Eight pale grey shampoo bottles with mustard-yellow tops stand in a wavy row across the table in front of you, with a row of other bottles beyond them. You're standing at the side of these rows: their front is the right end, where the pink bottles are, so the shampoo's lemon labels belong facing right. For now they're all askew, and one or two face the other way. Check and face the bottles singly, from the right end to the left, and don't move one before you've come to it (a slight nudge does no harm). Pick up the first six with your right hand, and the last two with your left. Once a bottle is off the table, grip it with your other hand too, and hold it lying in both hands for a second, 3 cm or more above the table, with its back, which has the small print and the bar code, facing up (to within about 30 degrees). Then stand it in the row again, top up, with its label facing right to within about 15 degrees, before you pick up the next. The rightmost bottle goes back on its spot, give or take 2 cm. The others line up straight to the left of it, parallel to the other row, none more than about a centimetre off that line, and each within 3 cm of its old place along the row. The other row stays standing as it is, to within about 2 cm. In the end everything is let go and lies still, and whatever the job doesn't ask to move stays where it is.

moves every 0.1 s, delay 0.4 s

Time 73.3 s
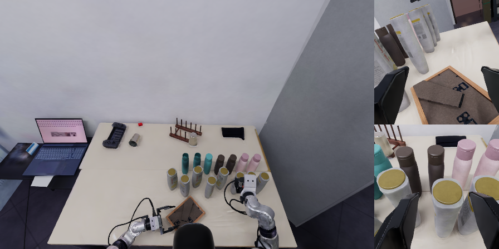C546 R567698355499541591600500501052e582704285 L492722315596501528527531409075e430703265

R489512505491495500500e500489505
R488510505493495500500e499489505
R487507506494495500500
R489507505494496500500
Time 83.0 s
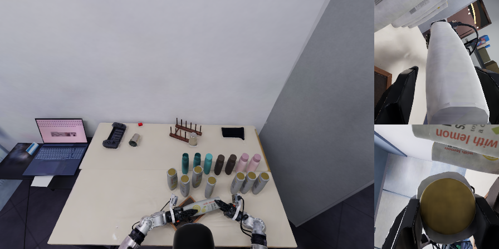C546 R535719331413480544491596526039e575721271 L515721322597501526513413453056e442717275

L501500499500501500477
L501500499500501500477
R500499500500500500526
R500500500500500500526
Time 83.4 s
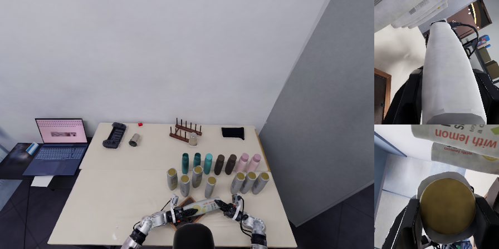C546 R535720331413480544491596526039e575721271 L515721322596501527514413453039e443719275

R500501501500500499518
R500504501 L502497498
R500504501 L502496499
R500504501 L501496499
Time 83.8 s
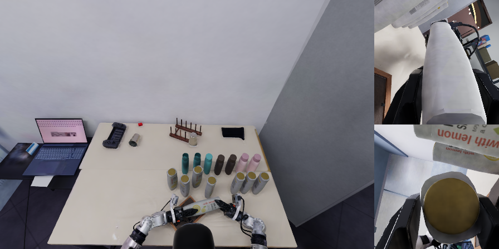C546 R535718331413478544489596527061e575721271 L515722322596503527516413453039e443719275

R500503501 L501496500
R500506501499502499518 L500496501515500502490
R500509501499503500518 L500496501529499506490
R500510501499504500510 L500497501537499508490
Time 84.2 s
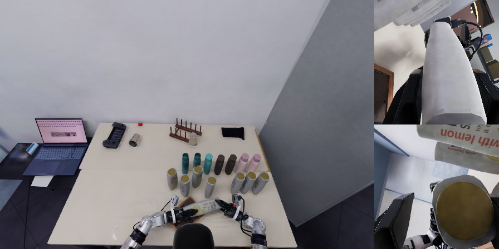C546 R535718331413478544490596527063e574721271 L515722322597503526515413454039e443719275

R500506501499504501500 L500498501545499511490
R499503500499505501500 L500498502553500513490
R500501501499506502500 L501497501558500514490
R500498501500507502500 L501497501559500514490
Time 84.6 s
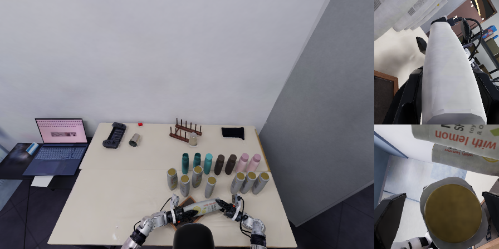C546 R535720332414479547491596527080e574722270 L515722321597503526520428433039e443719274

R501499501499507502500 L501496499560500514490
R500498501499506502500 L500497500560500514490
R500498501500506502500 L500498500559500514490
R500499501500506502500e486508494 L501498499559500514490
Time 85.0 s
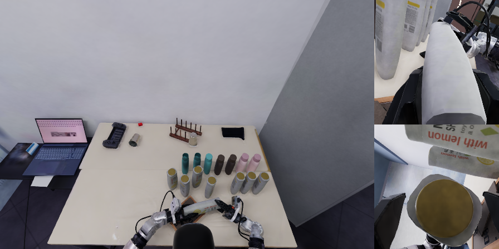C546 R534721332418478552491596526081e572724268 L515722322597503526526486404039e443720272

R501500501499506502500e484509494 L501498499559500513490
R500501500499506501500 L501495500560500512490
R500502500499506500500 L500494500560500512490e510506504
R499502500499506501500 L500495500559500512490e510507503
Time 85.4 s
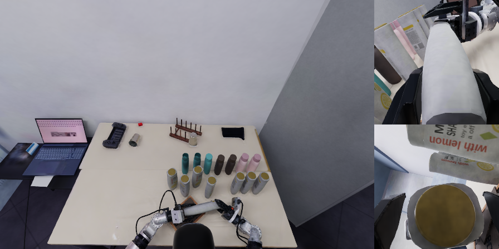C546 R534721333422476558490596526081e569726265 L515722322597504525521548415039e444722271

R500501500499506501500 L499496501558500512490
R499500500499505502500 L498498501557500513490
R499499500499503501500 L499496500538501507490
L500494500518501501490
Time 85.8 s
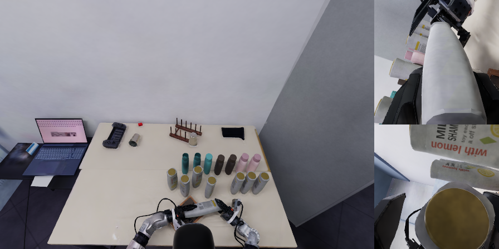C546 R534721333428475565491596527081e564728263 L516722322596504526503597477039e447723273

R499501498 L500493500505500497490
R499501498 L501490500502500495490
R498501498e495502500 L501489499502500495490
R498501499e495502501 L501491500501500495490
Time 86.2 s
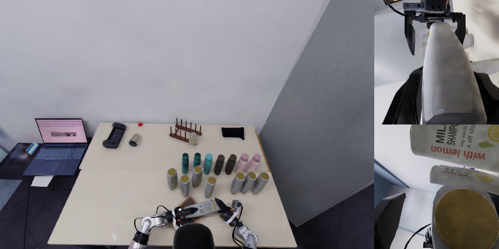C546 R535720334431475568491596527081e562729261 L515724322596507526486596524039e449724273

R499501499 L500492500501500495490
L500496500500500497490
L500498500
hold
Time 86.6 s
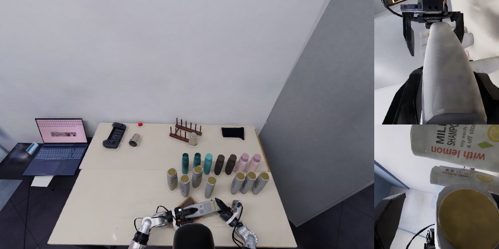C546 R534720333432474569490596526081e561729261 L515722322596505526488596526039e449725273

hold
hold
hold
hold
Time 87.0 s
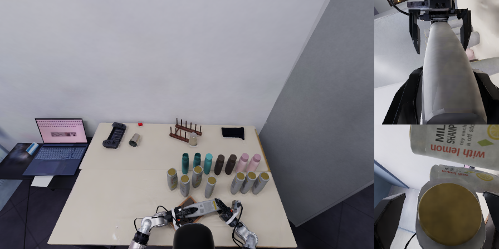C546 R534721333431475568491596526081e561729261 L516721322596502527490596527039e449725273

R501501497500501501479
R503503495500501501479
R503501495500501501460
R502500498501500500460
R501499499501500500467
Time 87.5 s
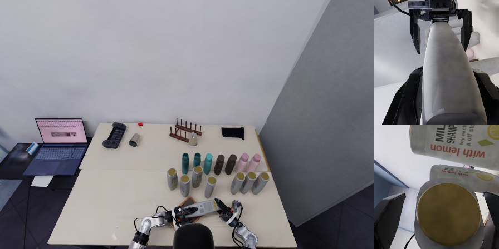C546 R534721333431475568491596526071e560729261 L515721322596502526491596527039e449725273

R500500499500500500478
R500500499500500500478
R500500499500500500478
hold
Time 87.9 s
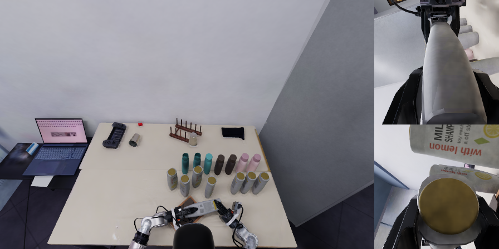C546 R535721332432475569491596526037e560729260 L515722322596503527490596526039e449725273

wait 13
L500499500500500500538
L500499500500500500538
L500502500500500501528
R500496500 L500507500499500503509
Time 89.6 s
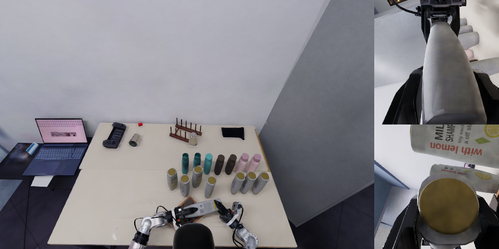C546 R535721332432475569491596526037e560729259 L515722322596502526490596526039e449725273

R501495501 L500508500499500503500
R501495501 L499507500499500503500
R501496501 L499505500
R501497500 L485503496
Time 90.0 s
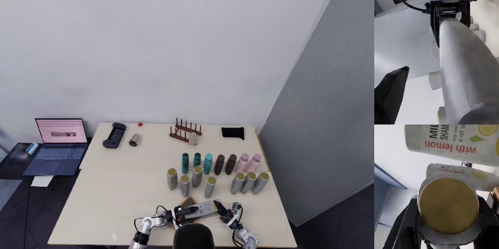C546 R535723332432477569492597524037e560729259 L516719322596498526494596527075e449725273

L470502493
L472499493
R504489497503501496490 L472495491
R508479495505501491490 L468495490
